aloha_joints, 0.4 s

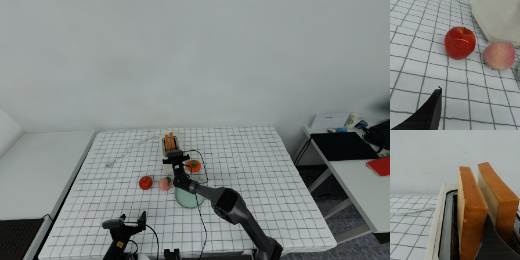R joints 51 131 -97 66 -43 -49, 491 99 183, 97 22 -13, 21 -98 -5, 29. L joints -3 0 -1 -8 29 -9, 166 275 126, 90 -11 -41, 0 -97 26, 100. Camera -98 -25 942, 70 0 -72, -3 -100 -3
[-0.050, -0.002, -0.009, -0.146, 0.499, -0.153, 1.00, 0.882, 2.291, -1.698, 1.149, -0.754, -0.851, 0.29]

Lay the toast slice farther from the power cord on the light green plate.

[-0.050, -0.002, -0.009, -0.146, 0.499, -0.153, 1.00, 0.862, 2.302, -1.733, 1.156, -0.729, -0.873, 0.22]
